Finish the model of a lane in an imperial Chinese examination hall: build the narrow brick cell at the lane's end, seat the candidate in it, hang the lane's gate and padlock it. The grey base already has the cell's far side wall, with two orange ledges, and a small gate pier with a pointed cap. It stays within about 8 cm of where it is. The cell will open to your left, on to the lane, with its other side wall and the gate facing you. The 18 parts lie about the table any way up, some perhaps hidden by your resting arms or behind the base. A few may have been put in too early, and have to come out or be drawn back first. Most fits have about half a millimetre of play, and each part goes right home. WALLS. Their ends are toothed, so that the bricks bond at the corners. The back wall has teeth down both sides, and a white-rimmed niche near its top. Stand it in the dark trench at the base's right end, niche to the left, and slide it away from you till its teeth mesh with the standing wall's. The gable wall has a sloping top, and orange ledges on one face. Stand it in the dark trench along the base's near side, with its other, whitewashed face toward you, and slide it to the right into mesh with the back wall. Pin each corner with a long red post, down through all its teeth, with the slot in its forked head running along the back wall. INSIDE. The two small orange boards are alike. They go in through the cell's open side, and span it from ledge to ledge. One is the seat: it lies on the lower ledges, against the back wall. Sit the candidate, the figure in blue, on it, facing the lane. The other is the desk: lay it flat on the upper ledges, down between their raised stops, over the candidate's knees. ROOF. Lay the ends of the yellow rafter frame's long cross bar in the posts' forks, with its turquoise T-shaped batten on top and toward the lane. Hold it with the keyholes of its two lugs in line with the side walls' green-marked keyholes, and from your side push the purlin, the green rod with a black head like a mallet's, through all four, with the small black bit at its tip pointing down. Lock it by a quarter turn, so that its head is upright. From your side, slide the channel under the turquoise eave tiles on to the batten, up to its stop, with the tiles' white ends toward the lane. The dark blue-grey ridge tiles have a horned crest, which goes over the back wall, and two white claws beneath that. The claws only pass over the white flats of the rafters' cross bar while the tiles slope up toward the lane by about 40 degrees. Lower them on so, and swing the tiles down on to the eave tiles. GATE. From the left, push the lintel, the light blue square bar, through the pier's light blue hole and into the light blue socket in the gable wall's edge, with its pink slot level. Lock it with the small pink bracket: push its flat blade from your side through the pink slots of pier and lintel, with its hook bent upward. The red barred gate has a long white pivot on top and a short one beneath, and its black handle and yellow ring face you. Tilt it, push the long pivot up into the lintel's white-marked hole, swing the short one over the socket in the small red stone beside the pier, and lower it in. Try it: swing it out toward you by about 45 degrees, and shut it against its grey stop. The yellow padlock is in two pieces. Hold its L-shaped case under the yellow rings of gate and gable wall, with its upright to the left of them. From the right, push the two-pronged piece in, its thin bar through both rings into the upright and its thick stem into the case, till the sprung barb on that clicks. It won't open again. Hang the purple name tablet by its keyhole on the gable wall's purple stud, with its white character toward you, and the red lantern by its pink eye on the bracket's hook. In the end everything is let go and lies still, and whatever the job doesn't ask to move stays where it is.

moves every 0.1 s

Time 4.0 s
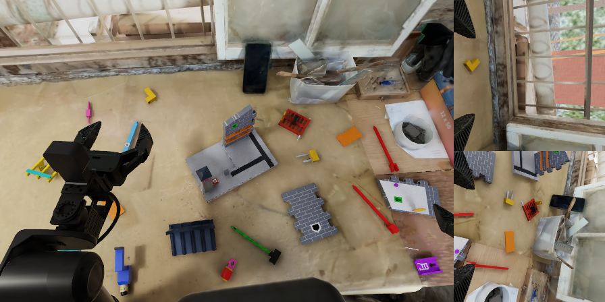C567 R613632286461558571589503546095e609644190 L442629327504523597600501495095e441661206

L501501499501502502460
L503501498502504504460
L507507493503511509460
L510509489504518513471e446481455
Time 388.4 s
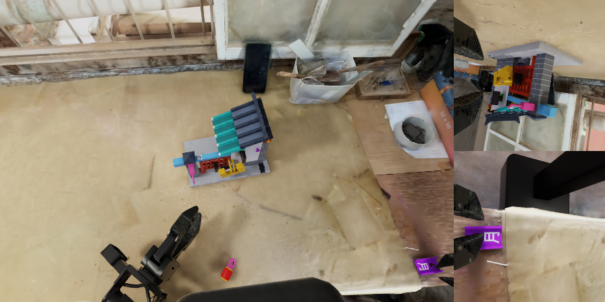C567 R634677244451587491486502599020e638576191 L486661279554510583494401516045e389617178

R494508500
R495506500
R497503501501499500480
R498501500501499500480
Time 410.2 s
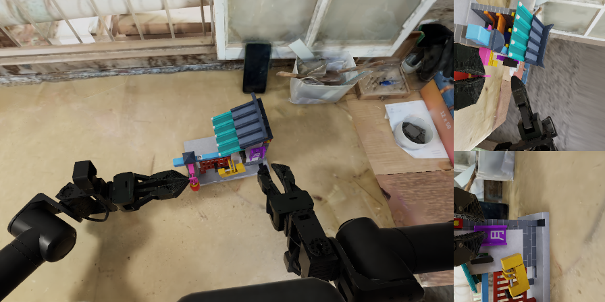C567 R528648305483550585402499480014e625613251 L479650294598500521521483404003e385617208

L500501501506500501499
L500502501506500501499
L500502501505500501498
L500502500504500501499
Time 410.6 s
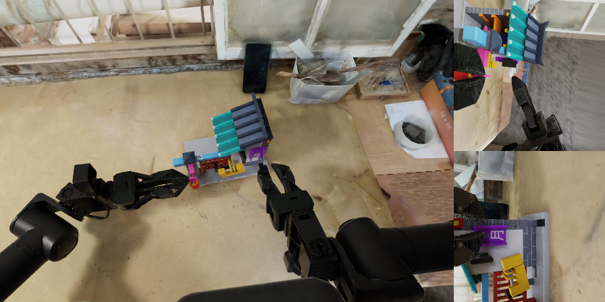C567 R528648305483550585402499480014e625613251 L479650295598500521521491403003e385619208

L500502500504500501499
L500502500505499501499
L499502500505499500499
L500503499504500500498
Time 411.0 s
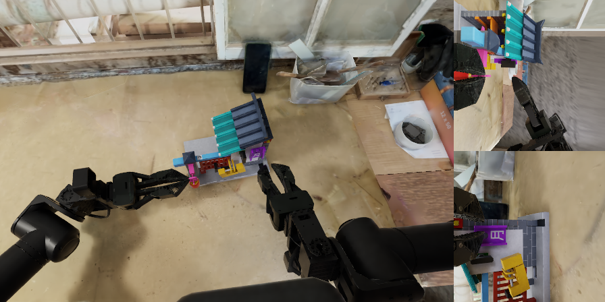C567 R528648305483550585402499480014e625613251 L479650295598500521521498402003e386620208

L500503499503500501499
L500502500503500501499
hold
hold
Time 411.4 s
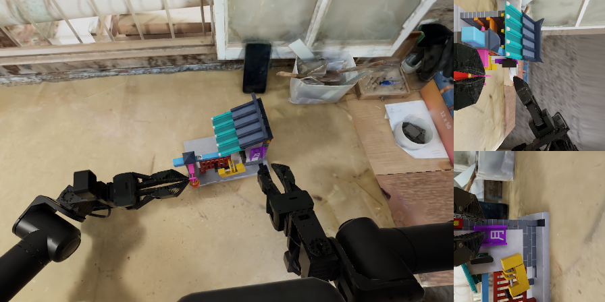C567 R528648305483550585402499480014e625613251 L479651295598500521521502402003e386621208

hold
hold
L500500499500500500514
L500500499500500500513
L500500500500500500510
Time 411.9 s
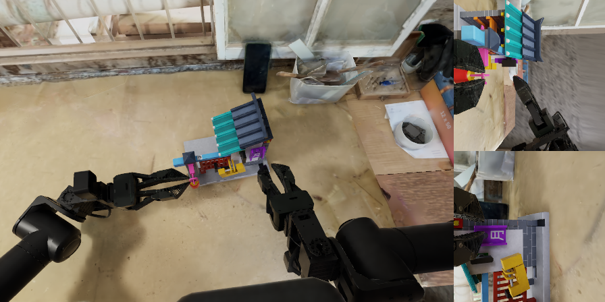C567 R528648305483550585402499480014e625613251 L479651295598500521521502402011e386621208

hold
hold
hold
hold
L496500500
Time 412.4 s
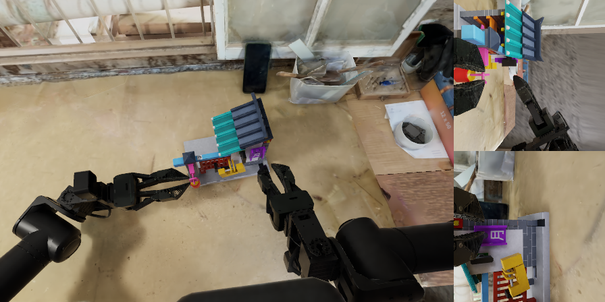C567 R528648305483550585402499480014e625613251 L479651295598500521521502402012e386620208

L493500499
L490501497
L488501495
L485501495
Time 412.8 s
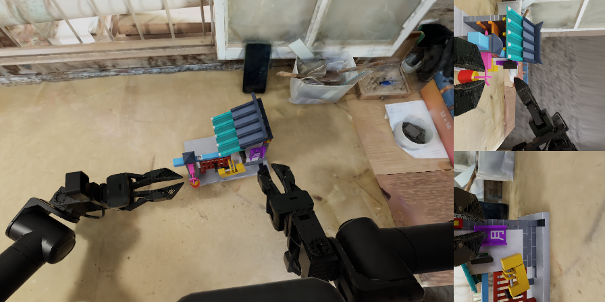C567 R528648305483550585402499480014e625613251 L474650294598500522522502402013e385619207

L482501494
L486502494
L490502495
L496501496
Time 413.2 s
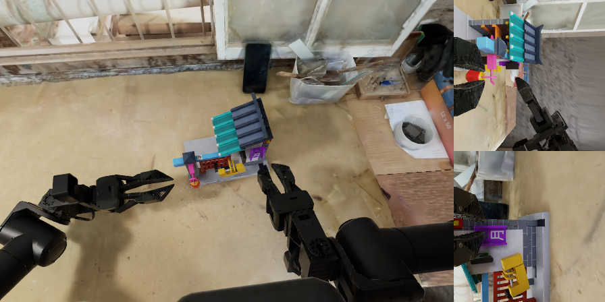C567 R528648305483550585402499480014e625613251 L469651293598500522522502402013e384616206

L499501497
L501501497
L501500497
hold
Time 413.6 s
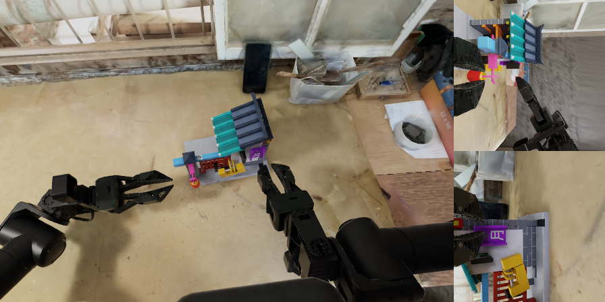C567 R528648305483550585402499480014e625613251 L469651293598500522522502402013e384616206

hold
hold
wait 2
R504500501500500500530 L495500499500500500531
R509499502500500500530 L490500498500500500531
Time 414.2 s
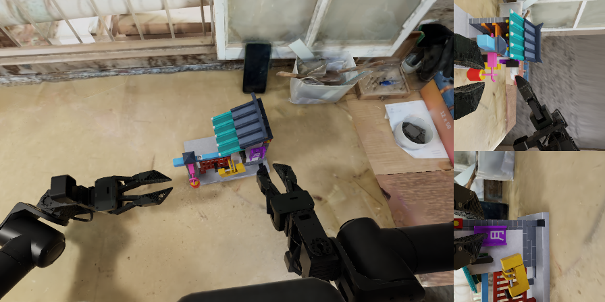C567 R529648305482550585402499480028e627612250 L468650292598500521521502402027e384615206

R519496505500500500523 L479501497500500500524
R527494507500501500508 L472501496500500500510
R531493508 L472503505
R529494507 L476503514
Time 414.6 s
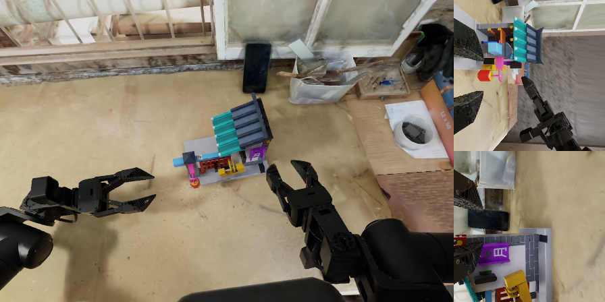C567 R537646307482550585402499480043e634603242 L459651292598500520520502402044e383614206

R522495506 L477501523
R516496505 L475499529
R507497503 L480499534
R503498501 L484498537
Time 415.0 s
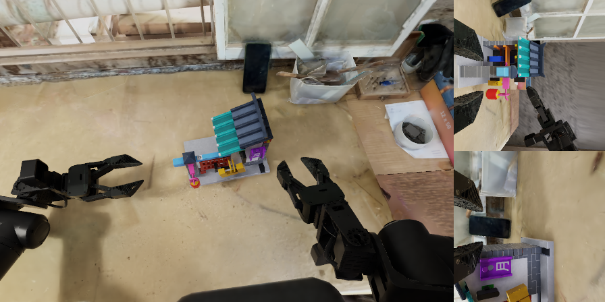C567 R542645308483550585402499481043e637598237 L450652302598500520520501402044e387620210

L490498534
L493498532
L497499523
L498498516
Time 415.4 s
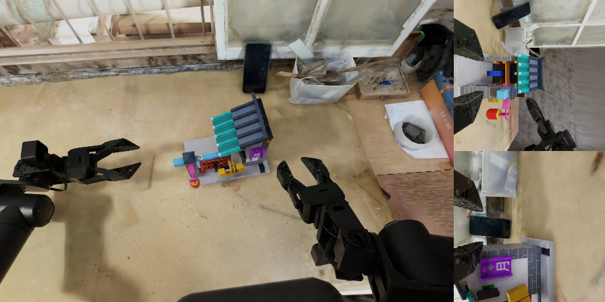C567 R543645308483550585402499481043e637598237 L447652312598500521521502402044e391626218

L499499508
L500500503
hold
hold
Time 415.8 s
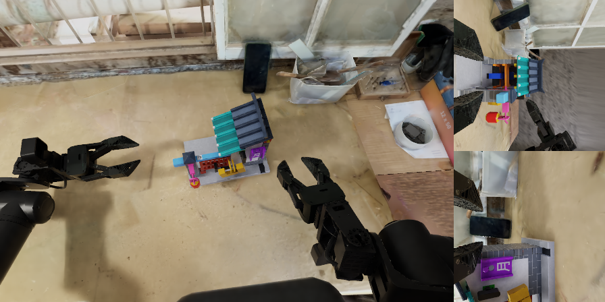C567 R543645308483550585402499481043e637598237 L447652313598500521521502402044e391626219

hold
hold
hold
hold
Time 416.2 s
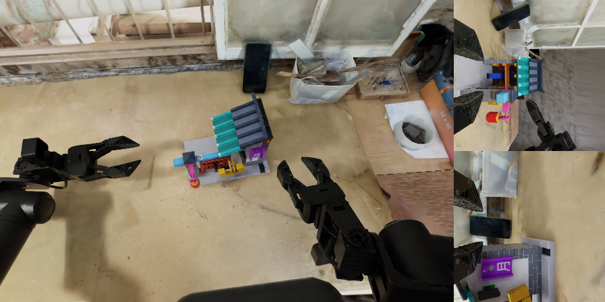C567 R543645308483550585402499481043e637598237 L447652313598500521521502402044e391627219

hold
hold
hold
hold
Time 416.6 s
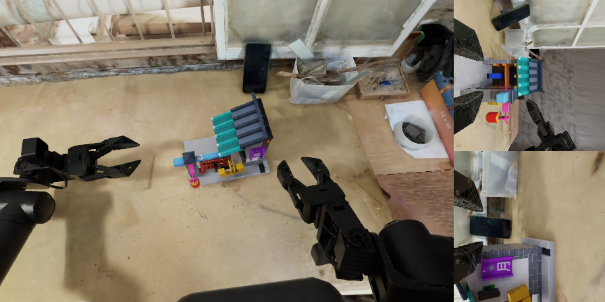C567 R543645308483550585402499481043e637598237 L447652313598500521521502402044e391627219

hold
hold
hold
hold
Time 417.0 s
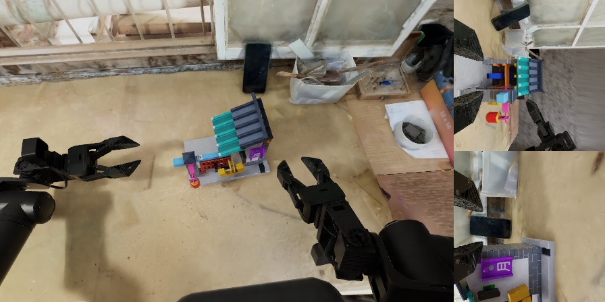C567 R543645308483550585402499481043e637598237 L447652313598500521521502402044e391627219

done
